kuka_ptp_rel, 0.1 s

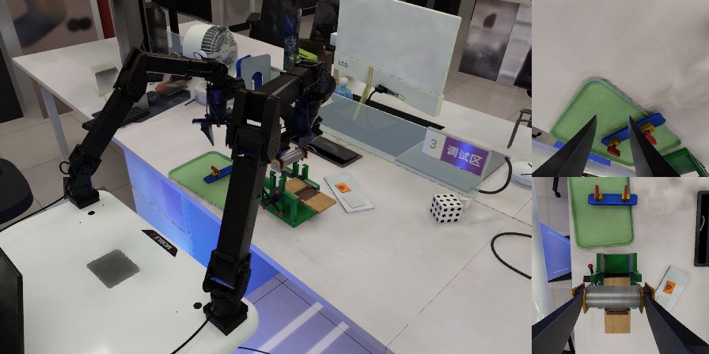R joints 14 112 112 -81 -19 -69, 376 -150 189, 3 36 -93, 100 -9 -1, 77. L joints -15 130 115 -74 0 -55, 431 191 62, -1 -1 -100, 65 -76 0, 40. Camera -377 -765 754, 61 57 -55, 68 -73 0

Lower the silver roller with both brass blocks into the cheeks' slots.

R: PTP_REL {A1 -0.04, A2 -0.02, A3 -0.22, A4 0.18, A5 -0.01, A6 -0.09}
R: GRIP(64.3)
L: GRIP(41.0)
